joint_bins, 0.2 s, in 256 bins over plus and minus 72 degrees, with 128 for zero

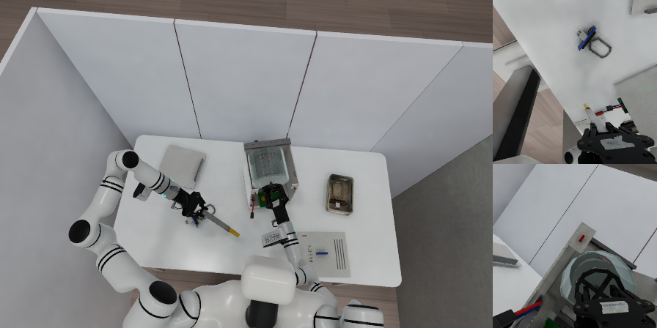R joints 1 124 -138 -64 44 -40 -65, 431 -46 176, 94 35 -1, 28 -74 61, 40. L joints -42 -63 -71 -66 63 -96 274, 295 199 262, -19 -61 -77, 95 -30 0, 21. Camera 34 44 1269, 41 2 -91, 9 -100 2

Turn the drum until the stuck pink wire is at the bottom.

130 126 124 127 135 126 151 168 128 128 128 128 128 128 128 0
